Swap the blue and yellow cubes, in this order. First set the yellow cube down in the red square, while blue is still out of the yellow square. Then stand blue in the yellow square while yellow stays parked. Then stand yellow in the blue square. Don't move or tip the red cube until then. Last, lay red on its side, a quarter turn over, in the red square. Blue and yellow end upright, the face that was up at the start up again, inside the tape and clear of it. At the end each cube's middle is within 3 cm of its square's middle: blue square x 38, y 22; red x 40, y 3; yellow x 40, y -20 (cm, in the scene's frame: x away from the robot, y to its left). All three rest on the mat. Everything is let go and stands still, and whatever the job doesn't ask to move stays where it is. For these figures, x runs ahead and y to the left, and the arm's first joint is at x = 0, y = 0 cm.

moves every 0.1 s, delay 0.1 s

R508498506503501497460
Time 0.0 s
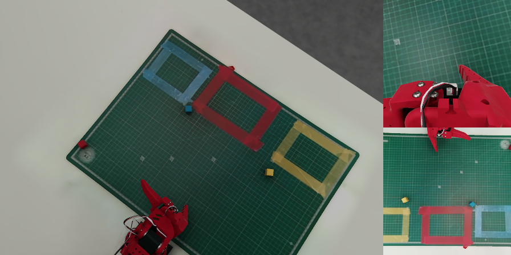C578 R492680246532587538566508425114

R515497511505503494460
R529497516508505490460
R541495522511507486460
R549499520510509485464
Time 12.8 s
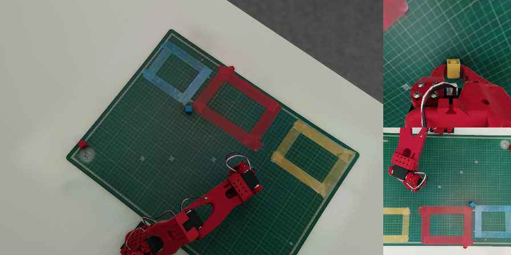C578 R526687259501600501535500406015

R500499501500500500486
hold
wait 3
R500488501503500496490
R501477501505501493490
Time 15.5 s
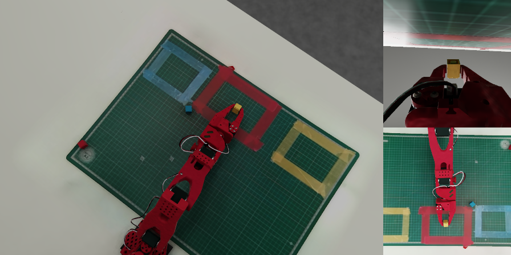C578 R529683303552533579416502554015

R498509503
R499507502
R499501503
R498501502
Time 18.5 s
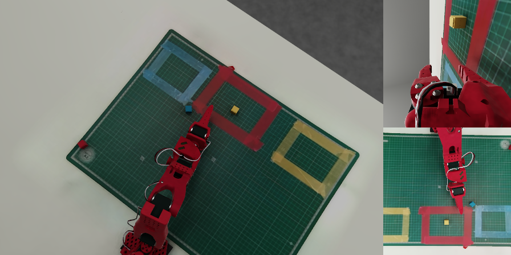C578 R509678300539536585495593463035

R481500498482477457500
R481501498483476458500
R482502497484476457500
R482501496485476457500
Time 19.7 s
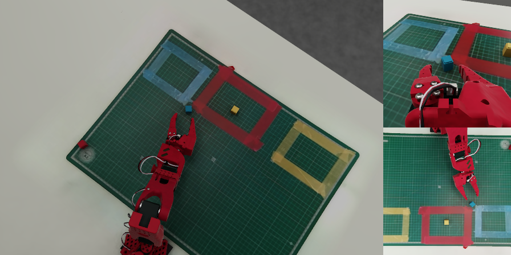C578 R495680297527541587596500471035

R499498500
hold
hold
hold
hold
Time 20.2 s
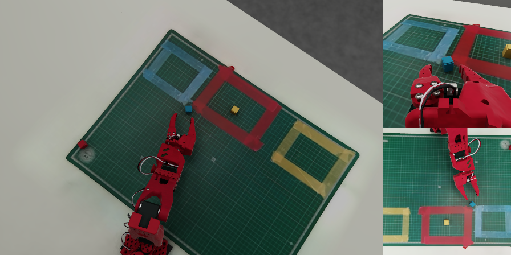C578 R494680297526540588596500471035

hold
R501506505
R503513510
R503515513
R504510514
R502507511
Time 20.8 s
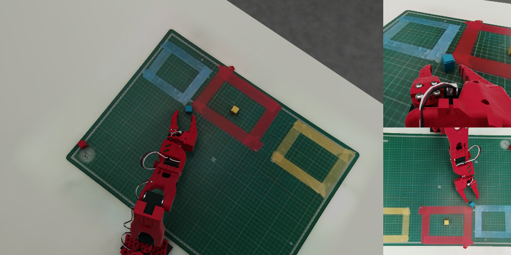C578 R495684301526540588596500471035

R499506508
R499504504
R500503501
R500502500
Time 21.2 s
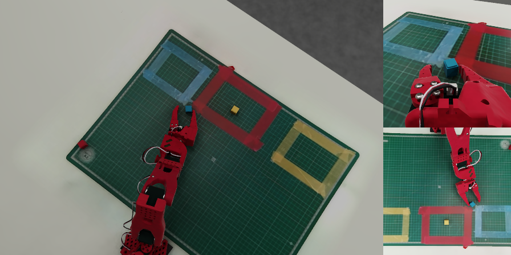C578 R495685303526539589596500472035

R500502500
R500503500
R500502500
hold
hold
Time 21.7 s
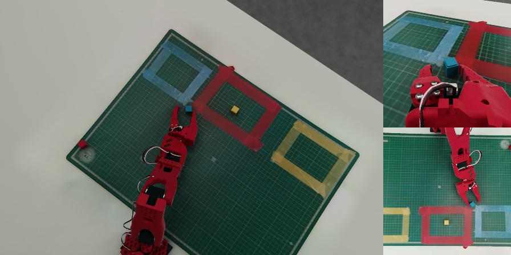C578 R495686303525540588596500472035

hold
hold
R500500500500500500465
R500501500499500500465
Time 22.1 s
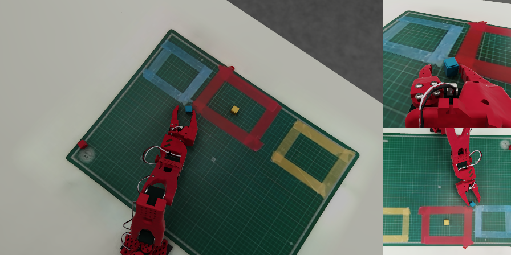C578 R495686303525539588596500472029

R500501500499500500478
R501500500500500500483
R501500500500500500483
R501500500500500500483
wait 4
R501490500
R502481499
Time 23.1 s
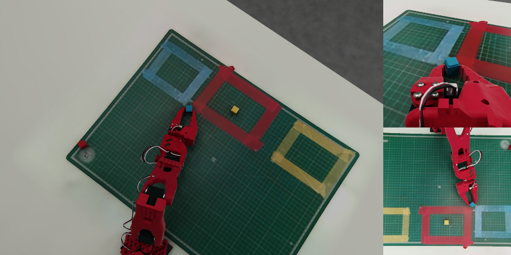C578 R495685304525541588596500473018

R516477494502506499490
R529481487501511500490
R546488479501517499490
R554493476503520498490
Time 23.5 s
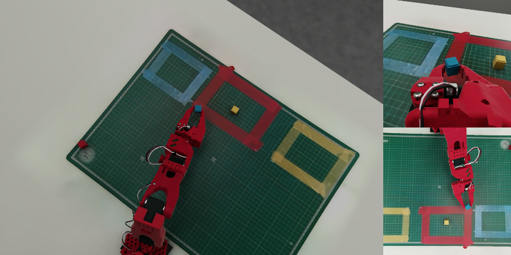C578 R504677301535539585593500463018

R559498474502522499490
R558499475502521499490
R559499475502520498490
R558500474502519498490
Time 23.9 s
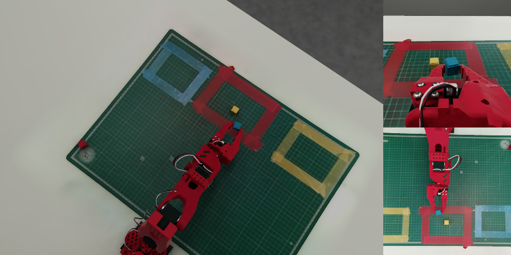C578 R528676289560536572577500436018

R558499474502519498490
R558499474501517498490
R557501474501516498490
R556504474502515497490
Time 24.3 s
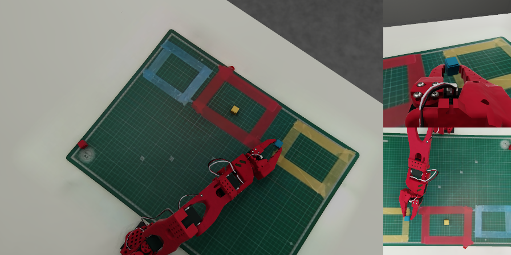C578 R556677277579533552555500416018

R542511480502511498490
R529516486501507498490
R514516493500503499490
R505512496
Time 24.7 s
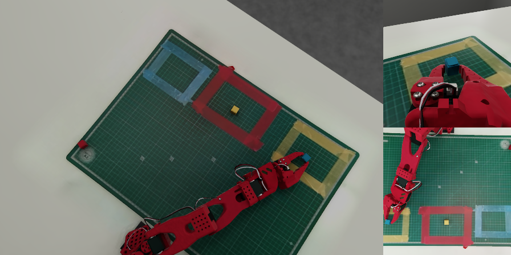C578 R568684271585531543545500411018

R502507499
R501509497
R501504499
R501501499
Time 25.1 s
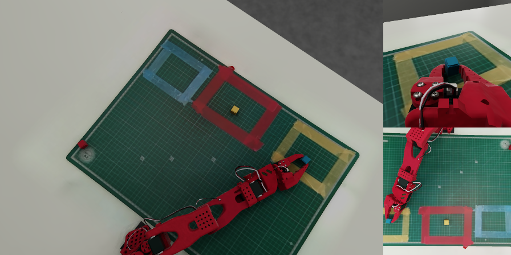C578 R569686271585529543545500411018

R500502498
R500502498
R501502498
R501501498
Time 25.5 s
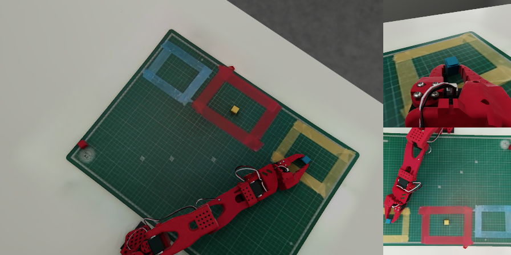C578 R569686271585529543545500411018

R500501498
hold
hold
hold
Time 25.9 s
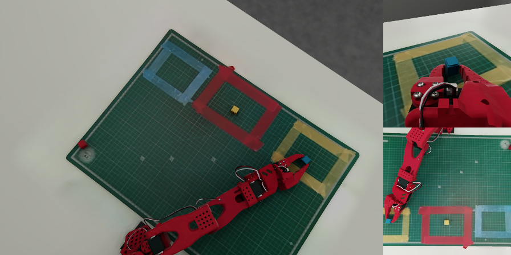C578 R569686271585529543545500411018

hold
R500499499500500500519
R500499499500500500519
R500502500500500501516
R500498503
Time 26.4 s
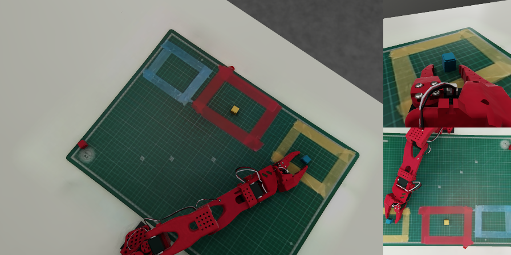C578 R569686270585530542544500410035

R499499502
hold
hold
R500497502
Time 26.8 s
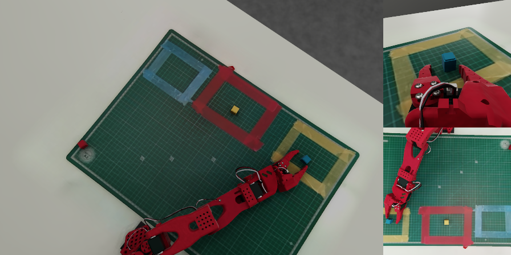C578 R569687270585531542544500410035

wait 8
R494493497
R488486494
R481487496499498501500
R477491500498497502500
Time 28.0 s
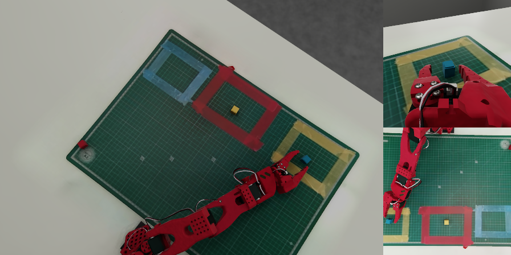C578 R565681268586529542544500410035

R470496518498491503500
R464500534498486503500
R456503539497483504500
R452501538498483503500
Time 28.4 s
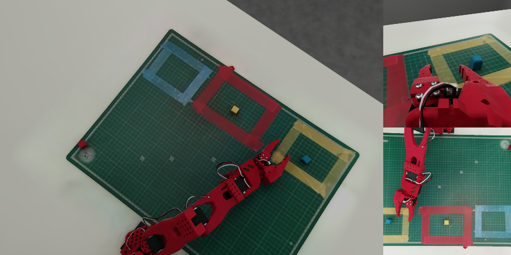C578 R551679280576533556559500419035

R448502535497482503500
R447502531496482503500
R454501524497484502500
R461502517498487502500
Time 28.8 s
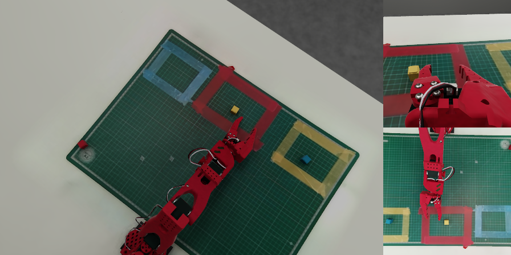C578 R532679293560537571576500435035

R474502509498492502500
R483502506498495501500
R492502502
R496502501
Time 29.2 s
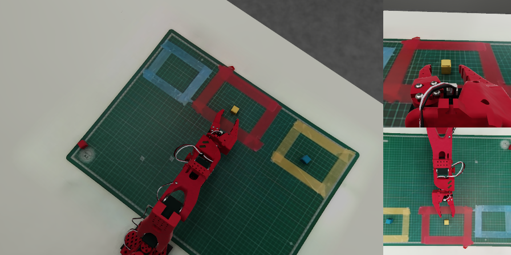C578 R523679297552539576583500444035

R498502500
R498501500
hold
R498502500
R498502500
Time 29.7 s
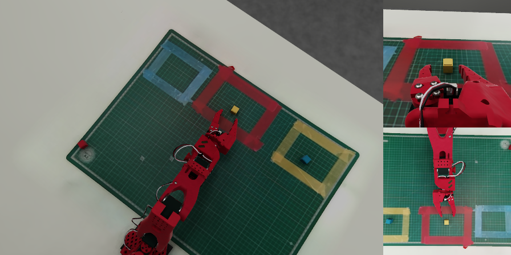C578 R522679297551540576583500444035

R499502500
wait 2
R503507505
R505513510
R506513513
R508510513
R505509510500499500500
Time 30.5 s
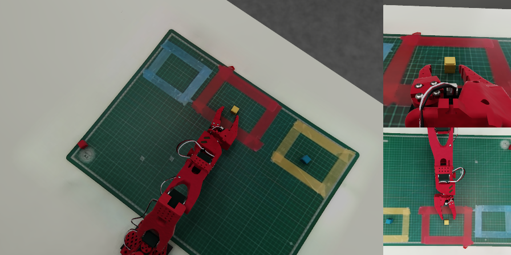C578 R524684301551540576583500445035

R502505508
R500502505
hold
hold
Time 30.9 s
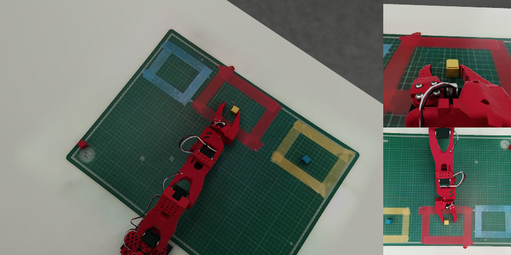C578 R525685304550540577584500445035

hold
R501501500500500500465
R500500500500500500465
R500500500500500500478
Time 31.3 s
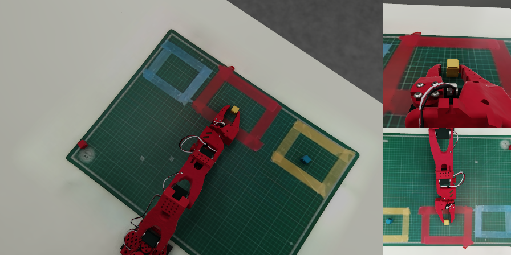C578 R525685304550540577584500445016

R500500500500500500485
R500500500500500500485
R500500500500500500485
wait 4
R499491501
R497482502500499500490
R482478512502493498490
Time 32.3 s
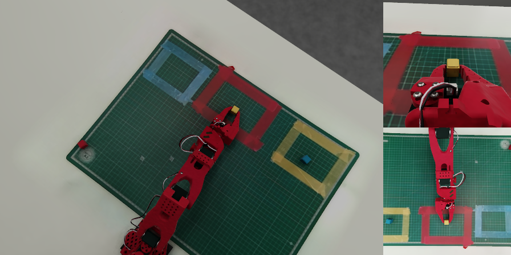C578 R525684304550540577584500446016

R466483519502488499490
R452491526502484499490
R447494530503483499490
R445498532503482499490
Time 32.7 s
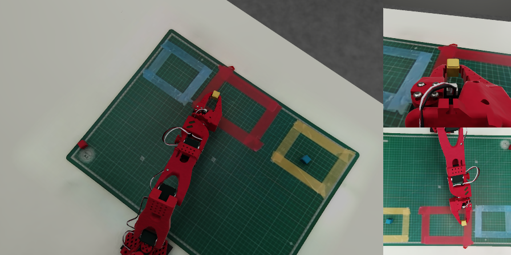C578 R509678313535537586593500463016

R447502531503483499490
R457508525503487500490
R467511520503490500490
R484515510500495500490
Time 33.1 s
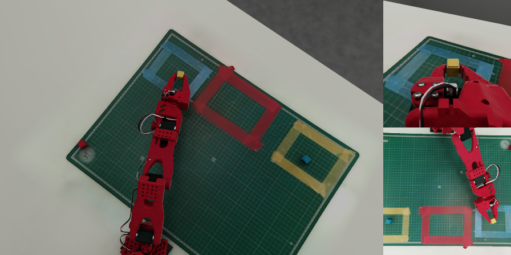C578 R488680326515534593599500485016

R495512503
R500510501
R501508500
R501503500
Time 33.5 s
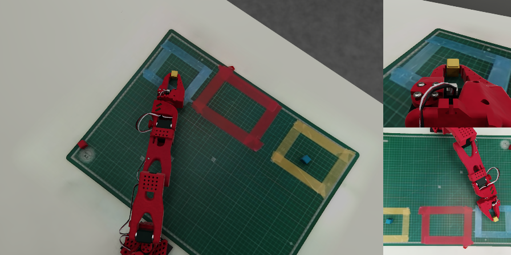C578 R485685328512533594599500488016

R501502500
R501503499
R501503499
hold
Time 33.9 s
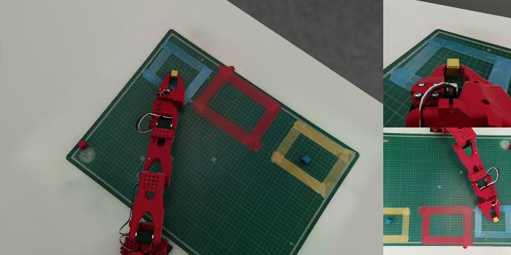C578 R485685328512533594599500488016

hold
hold
R501502499
hold
R501500500500500500521
R500500500500500500521
R500500500500500500517
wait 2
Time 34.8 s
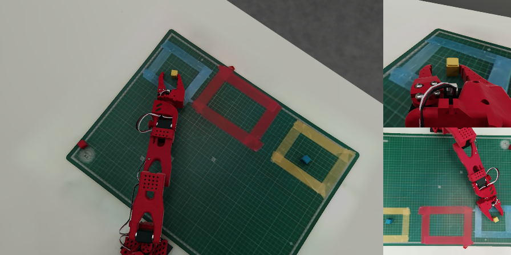C578 R485686328512533594599500488035

hold
R500492493
R499485486
R487480480499497500500
R478484476496494500500
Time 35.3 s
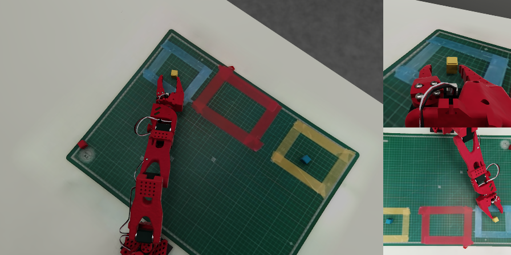C578 R484682322512535593599500488035

R460491474491488500500
R448496473488484500500
R445498467486482499500
R448498462485482498500
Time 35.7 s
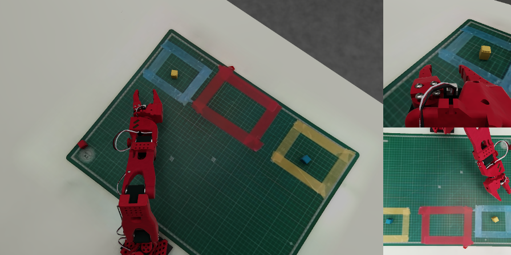C578 R467679312496547588600499505035

R452497458485481496500
R455497454485480495500
R460497451486480494500
R465497448486479493500
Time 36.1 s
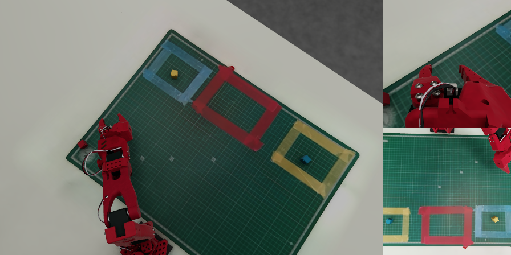C578 R444679291474569567593499537035

R475498453488482493500
R482497459490485494500
R489498473493490496500
R493498484497493497500
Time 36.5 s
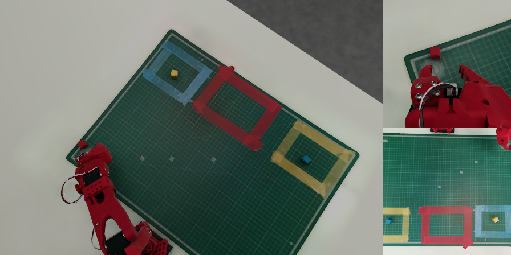C578 R436678276468581550583499555035

R497499492499496499500
R498498497
hold
R499498499
